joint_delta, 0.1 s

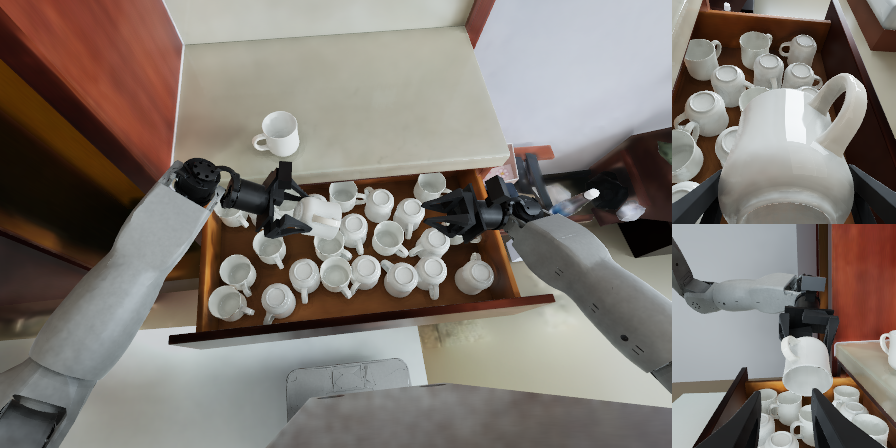R joints 2 -43 24 91 -54 19 75, 423 -155 324, 1 97 24, 100 0 -5, 30. L joints 12 40 -31 -100 13 20 70, 462 83 290, -11 -84 -54, -99 5 13, 72. Torso joints -44. Base. Head -6 66. Camera 166 53 897, 40 -4 -92, -10 -99 0

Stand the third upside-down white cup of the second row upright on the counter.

R532528509501493512503502 L471489520504538500495460 B500500499 E500501
